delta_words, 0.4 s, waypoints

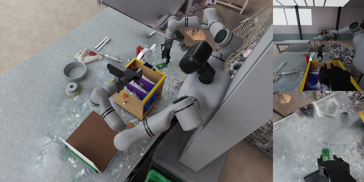R 217 1026 972, -1 100 0, 40 0 -92, 56. L 11 778 654, 55 35 76, 81 0 -59, 25. Camera 1090, 0 83 56, 100 0 0

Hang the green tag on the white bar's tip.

R right 4 down 50 away 2 tipright 1 open 1 L right 0 open 1
